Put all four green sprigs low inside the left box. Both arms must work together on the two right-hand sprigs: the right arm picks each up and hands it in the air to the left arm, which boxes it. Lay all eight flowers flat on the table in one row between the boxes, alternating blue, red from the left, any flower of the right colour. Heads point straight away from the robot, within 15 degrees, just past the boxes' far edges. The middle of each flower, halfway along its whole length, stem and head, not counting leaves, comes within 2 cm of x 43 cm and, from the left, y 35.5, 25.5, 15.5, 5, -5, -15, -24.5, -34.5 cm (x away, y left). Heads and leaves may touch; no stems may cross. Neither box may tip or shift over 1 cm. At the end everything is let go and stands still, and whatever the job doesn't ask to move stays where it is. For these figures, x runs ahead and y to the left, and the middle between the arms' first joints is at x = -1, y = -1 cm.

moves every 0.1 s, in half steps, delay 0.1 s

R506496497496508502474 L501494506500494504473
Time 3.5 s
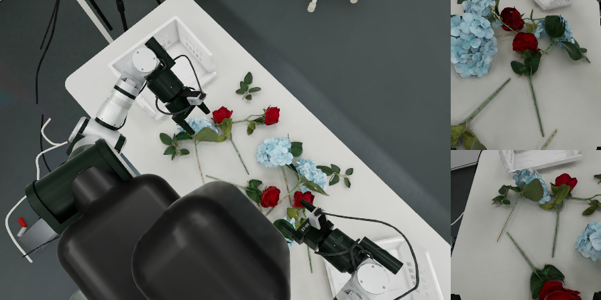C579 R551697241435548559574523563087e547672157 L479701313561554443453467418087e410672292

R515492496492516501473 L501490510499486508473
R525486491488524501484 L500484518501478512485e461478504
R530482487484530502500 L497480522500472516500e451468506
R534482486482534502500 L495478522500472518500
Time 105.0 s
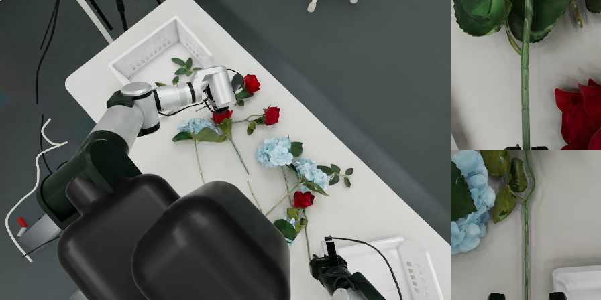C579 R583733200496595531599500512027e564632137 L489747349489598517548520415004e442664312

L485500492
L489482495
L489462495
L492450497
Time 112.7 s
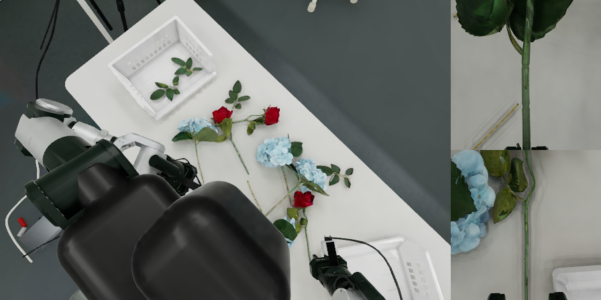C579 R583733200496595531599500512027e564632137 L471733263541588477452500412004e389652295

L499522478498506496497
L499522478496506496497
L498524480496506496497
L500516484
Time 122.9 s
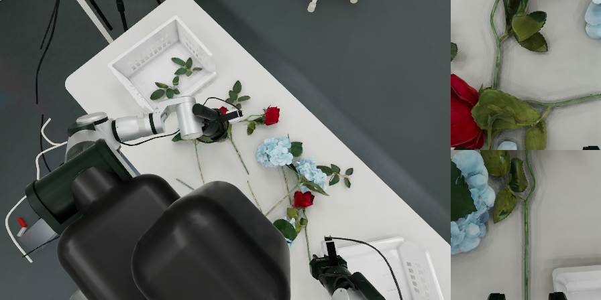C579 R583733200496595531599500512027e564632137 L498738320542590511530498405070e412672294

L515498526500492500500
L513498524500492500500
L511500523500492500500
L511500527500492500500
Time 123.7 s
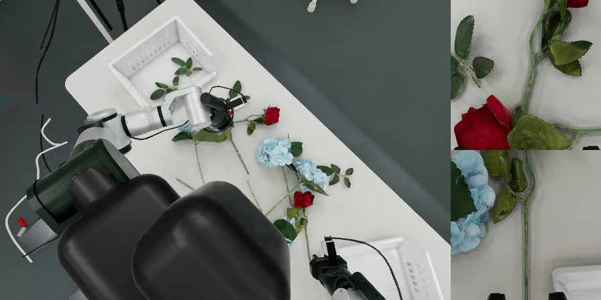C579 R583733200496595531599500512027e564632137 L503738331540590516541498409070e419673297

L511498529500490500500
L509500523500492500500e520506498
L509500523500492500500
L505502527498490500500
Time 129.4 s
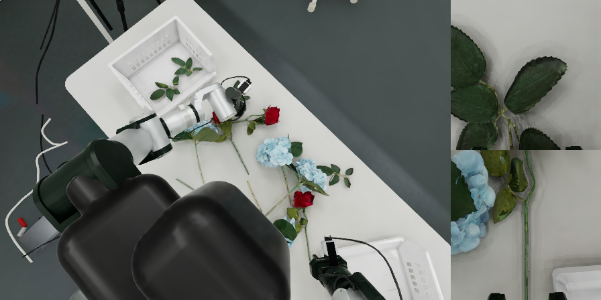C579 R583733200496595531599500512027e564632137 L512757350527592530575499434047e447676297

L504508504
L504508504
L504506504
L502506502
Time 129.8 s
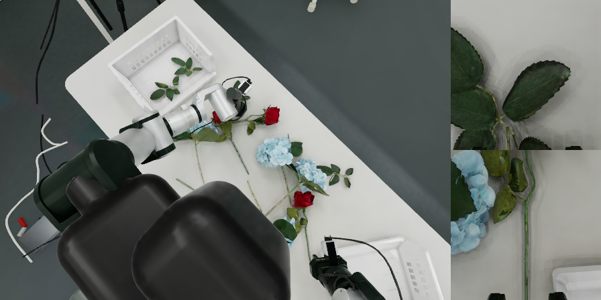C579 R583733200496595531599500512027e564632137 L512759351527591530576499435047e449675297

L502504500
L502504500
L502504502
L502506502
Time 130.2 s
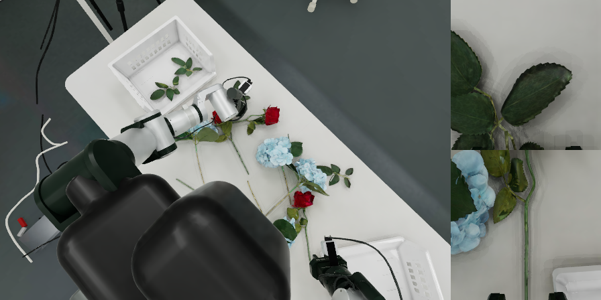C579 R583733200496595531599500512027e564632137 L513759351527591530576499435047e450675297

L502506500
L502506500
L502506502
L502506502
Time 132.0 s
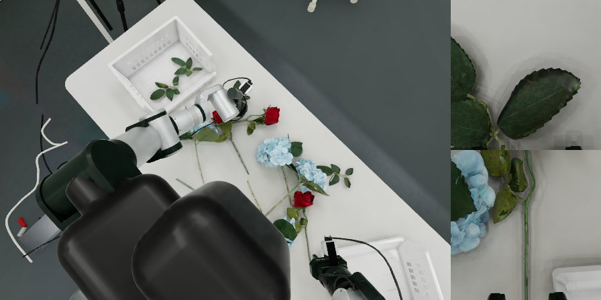C579 R583733200496595531599500512027e564632137 L513763352527591530576499435047e454674297

L500504500
L500504500
L500504500
L500506500
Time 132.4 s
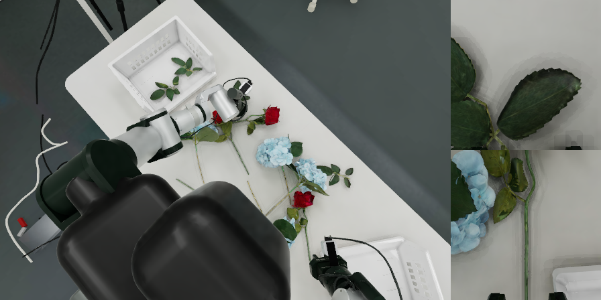C579 R583733200496595531599500512027e564632137 L513763352527591530576499435047e455673298

L500500500
L500500500
hold
hold
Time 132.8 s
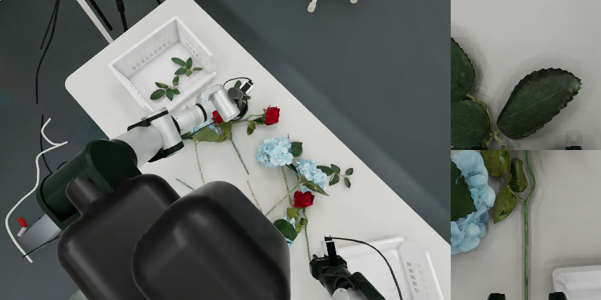C579 R583733200496595531599500512027e564632137 L514763352527591530576499435047e456673298

hold
hold
L498502500500500500460
L498500500500500500460
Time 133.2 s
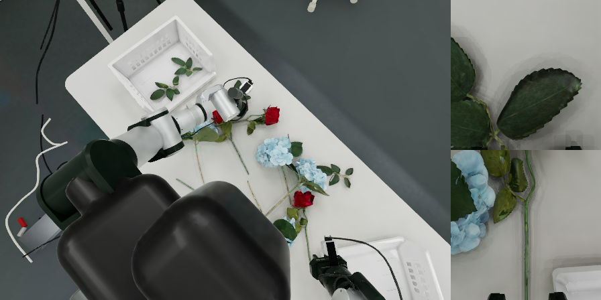C579 R583733200496595531599500512027e564632137 L514763353527591530576499435033e455673298

L498482500500500500467
L498464500500500500487
L497448506
L495440505
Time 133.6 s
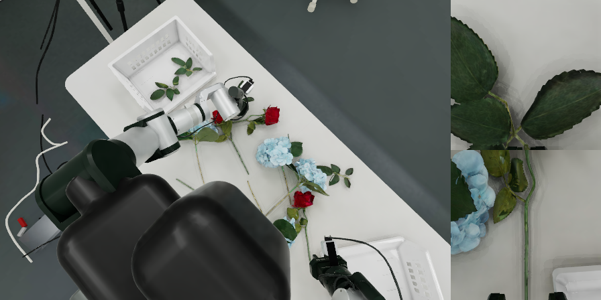C579 R583733200496595531599500512027e564632137 L514758352527592529576499435003e452674298

L497446506
L495458505
L496478504
L498492504
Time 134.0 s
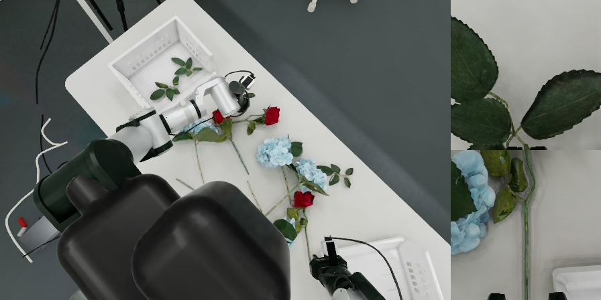C579 R583733200496595531599500512027e564632137 L514748352528591530575499434003e447675298

L496500502
L498498502
L498498502
L498498504
L498500504
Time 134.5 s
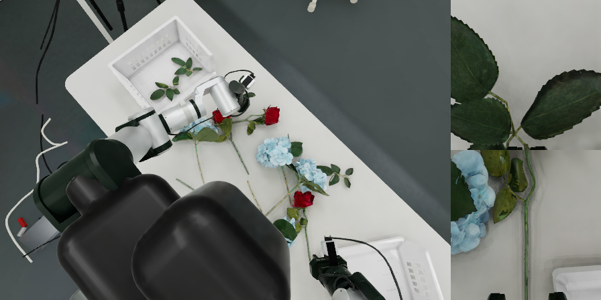C579 R583733200496595531599500512027e564632137 L514748352527591530576499435003e446675299

hold
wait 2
L485480504
L471462507500498500499
L450442512500496500499
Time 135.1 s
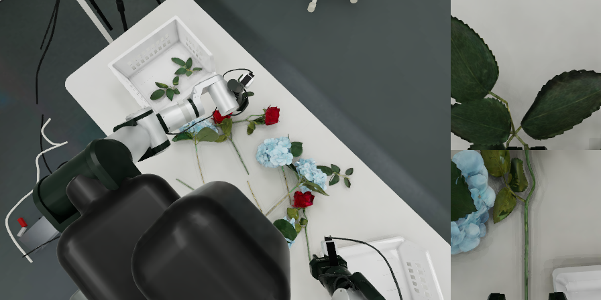C579 R583733200496595531599500512027e564632137 L511744353527591530576499435003e442674299

L438430513498496502499
L448450512
L467476508
L474490501500498500499
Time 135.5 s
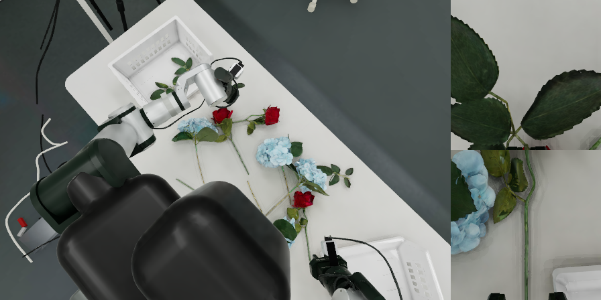C579 R583733200496595531599500512027e564632137 L501735355526592530577499437003e433673301

L475486505
L475486503
L473486505498498502499
L473488505
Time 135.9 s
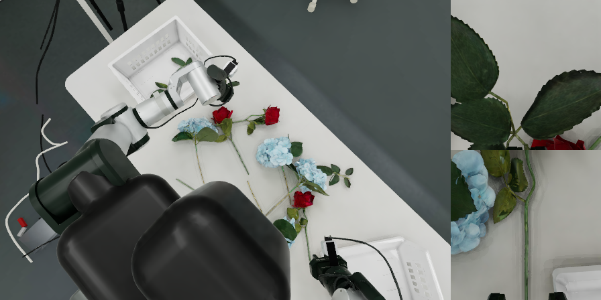C579 R583733200496595531599500512027e564632137 L497732356525592530578499438003e429673301

L481490504
L479496504
L475498505
L469498506
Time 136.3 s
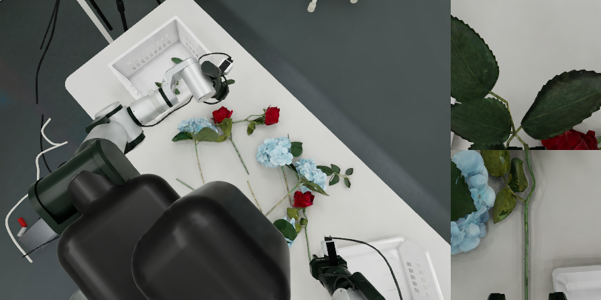C579 R583733200496595531599500512027e564632137 L492730357525592530579499438003e425672301

L471496507500498500499
L471498505
L473498505
L473498505
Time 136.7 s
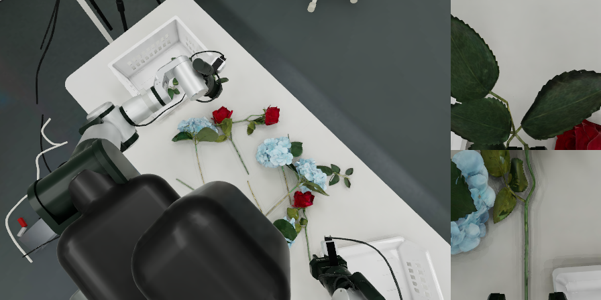C579 R583733200496595531599500512027e564632137 L486730358524592530579499439003e421671301

L479498506
L477500505500498500499
L475500505
L471500505
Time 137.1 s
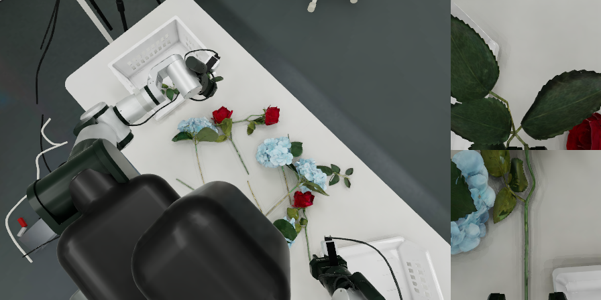C579 R583733200496595531599500512027e564632137 L481730360524592530580499440003e417670300

L471500505
L471500507498498500499
L473500507e489500493
L471500507e489500493
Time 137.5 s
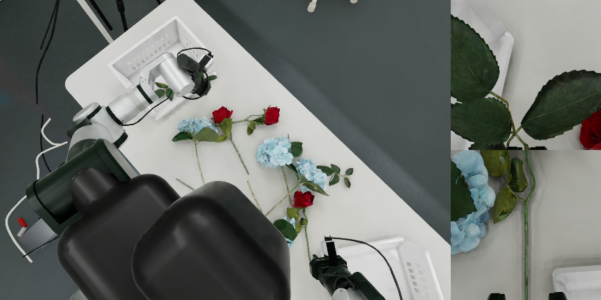C579 R583733200496595531599500512027e564632137 L475729361524592530580499440003e413669300

L478502501
L478502501
L475500507500500502499
L471500507
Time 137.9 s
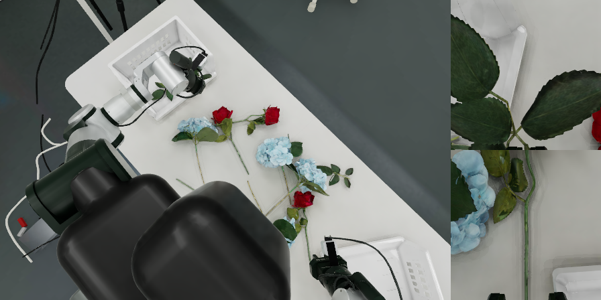C579 R583733200496595531599500512027e564632137 L469730362523593530581499441003e410668298

L471500507
L471502505500498500499
L471502507
L471500505
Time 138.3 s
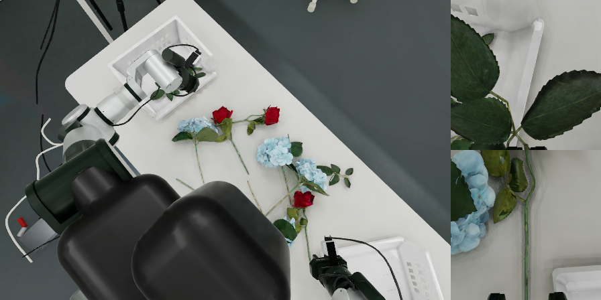C579 R583733200496595531599500512027e564632137 L464730363522593530581499442003e408667298

L475500505
L477500505
L475500505500498500499
L469502506
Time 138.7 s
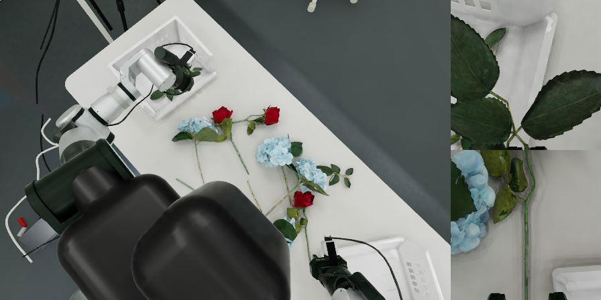C579 R583733200496595531599500512027e564632137 L459730364522593530581499442003e405666297

L469502506
L469500506498498502499
L471500507
L471502507
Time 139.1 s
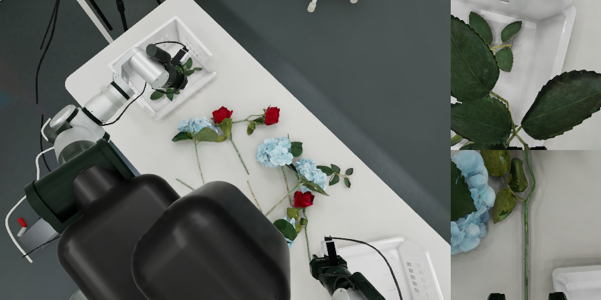C579 R583733200496595531599500512027e564632137 L453730366521593529582499443003e402664296

L477502503
L477502503
L475504505
L469506506500498500499
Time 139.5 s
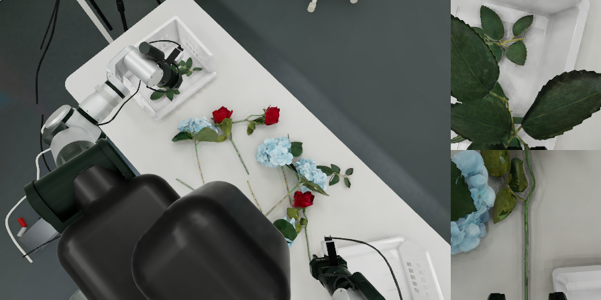C579 R583733200496595531599500512027e564632137 L448730367521593529582499443003e400663296

L469506506
L471506507500498500499
L471506507
L471506505498498500499
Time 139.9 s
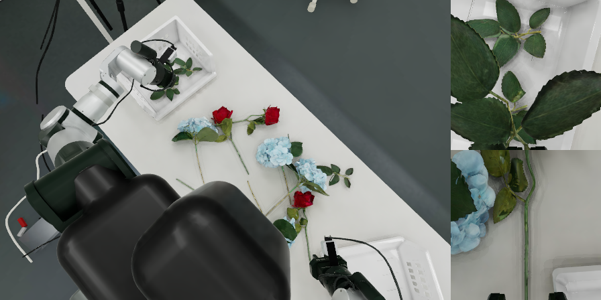C579 R583733200496595531599500512027e564632137 L443731368521593530583499444003e398662295

L477506505
L479508506
L477512505
L473516505500498502499
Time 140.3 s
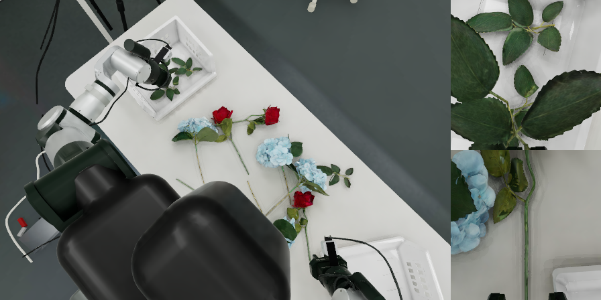C579 R583733200496595531599500512027e564632137 L438733369521593529583499445003e397662295

L475516505
L477516505
L477516505
L475516505500498500499
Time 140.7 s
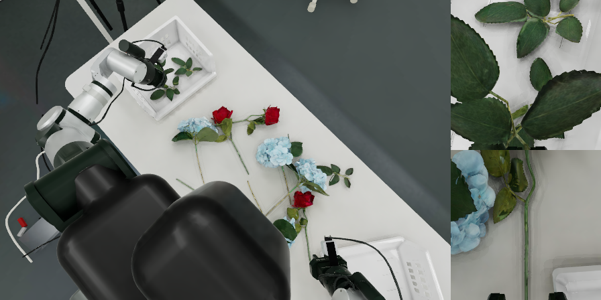C579 R583733200496595531599500512027e564632137 L433736370519594529584500445003e397661295

L484512502
L488516503
L486522502
L488526503498498500499
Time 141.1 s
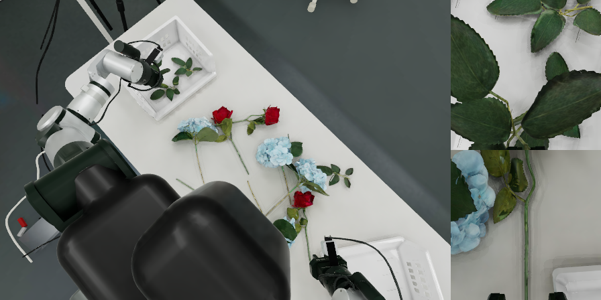C579 R583733200496595531599500512027e564632137 L428739372519594530584500446003e397662295

L490526503
L494520501
L498522502
L502526502
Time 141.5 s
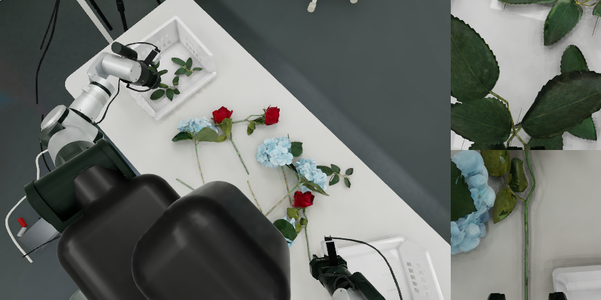C579 R583733200496595531599500512027e564632137 L425743373518594529585500447003e399662296

L504526500
L502522500
L504514500
L506514499
